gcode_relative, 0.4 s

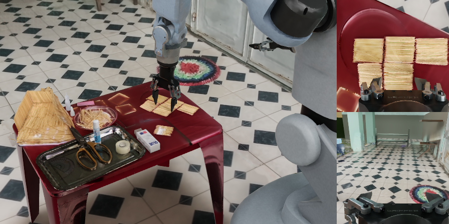R 537 -232 124, 95 11 -29, 12 -99 2, 103. L 466 256 21, 9 4 -100, -91 -41 -9, 66. Camera -577 893 793, 71 -45 -55, -53 -85 0

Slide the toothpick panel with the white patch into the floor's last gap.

T2 G91 G1 X-39.4 Y22.9 Z39.9 A-1.1 B1.8 C7.8 S71.4
